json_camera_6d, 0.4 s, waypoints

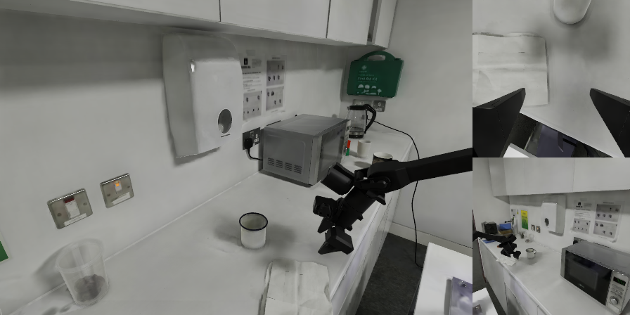R 244 235 687, -43 78 45, 28 -36 89, 86. Camera 556, -2 -93 -36
{"arm": {"position": [0.244, 0.235, 0.687], "rotation": [-0.857, -0.512, 0.067, 0.282, -0.355, 0.891], "gripper": 0.086}}

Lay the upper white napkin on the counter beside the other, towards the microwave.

{"arm": {"position": [0.230, 0.264, 0.688], "rotation": [-0.884, -0.466, 0.046, 0.232, -0.352, 0.907], "gripper": 0.086}}
